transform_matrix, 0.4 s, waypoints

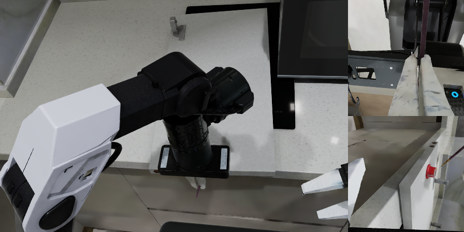R 233 -88 57, -20 92 -35, 9 37 93, 100. L 223 108 137, -10 -1 -100, 3 -100 0, 4. Camera -13 12 696, 54 24 -81, 14 -97 -19
right matrix: -0.976 0.088 -0.198 0.233 -0.153 0.368 0.917 -0.088 0.154 0.926 -0.345 0.057; gripper: 0.100
left matrix: 0.995 0.026 -0.095 0.223 0.026 -1.000 -0.006 0.108 -0.096 0.004 -0.995 0.137; gripper: 0.004

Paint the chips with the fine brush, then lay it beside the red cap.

right matrix: -0.976 0.090 -0.198 0.233 -0.152 0.368 0.917 -0.088 0.155 0.926 -0.345 0.057; gripper: 0.101
left matrix: 0.991 0.031 -0.132 0.242 0.030 -1.000 -0.005 0.104 -0.133 0.001 -0.991 0.141; gripper: 0.000
